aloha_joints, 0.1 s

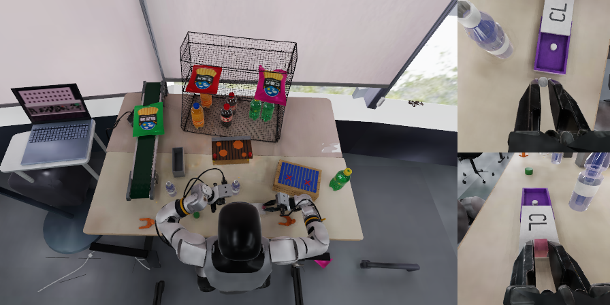R joints -20 -55 31 26 38 -28 80, 223 -137 41, -2 91 -42, 100 3 1, 14. L joints -48 45 -33 -40 -11 85 -63, 232 43 91, 9 -52 -85, -99 -17 0, 9. Camera -146 44 1126, 51 -2 -86, -1 -100 2
[-0.829, 0.782, -0.576, -0.698, -0.192, 1.485, -1.102, 0.12, -0.350, -0.966, 0.544, 0.448, 0.655, -0.495, 1.403, 0.17]

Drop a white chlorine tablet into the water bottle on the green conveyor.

[-0.774, 0.918, -0.388, -0.726, -0.232, 1.511, -1.183, 0.00, -0.350, -0.966, 0.544, 0.448, 0.655, -0.495, 1.403, 0.00]
